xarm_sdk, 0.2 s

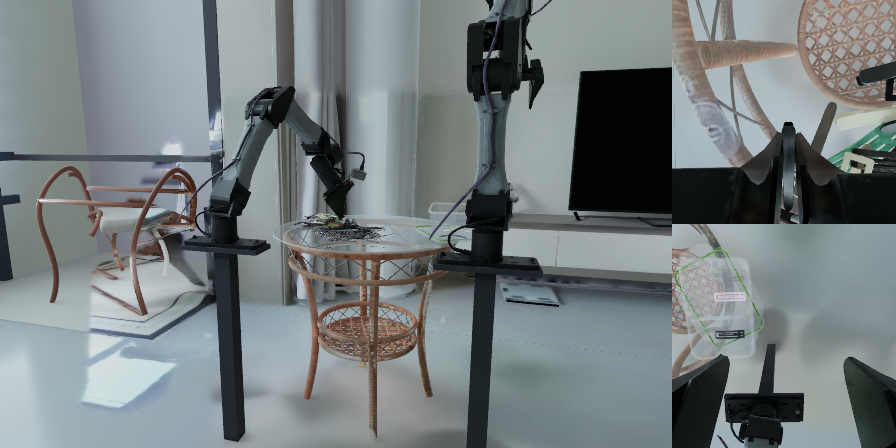R 265 -351 343, 59 -3 -81, 0 -100 4, 87. L 430 133 20, 11 -56 -82, -99 -13 -5, 8. Camera -959 -281 252, 94 29 -18, 30 -95 0
right.set_servo_cartesian([264.5, -351.4, 342.7, 177.2, -36.0, 1.5])
right.set_gripper_position(850)
left.set_servo_cartesian([430.0, 133.5, 19.5, -176.8, -34.4, -84.3])
left.set_gripper_position(83)

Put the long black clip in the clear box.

right.set_servo_cartesian([264.5, -351.5, 342.9, 177.1, -36.0, 1.5])
left.set_servo_cartesian([433.2, 115.0, 47.9, -173.1, -35.5, -86.0])
left.set_gripper_position(29)
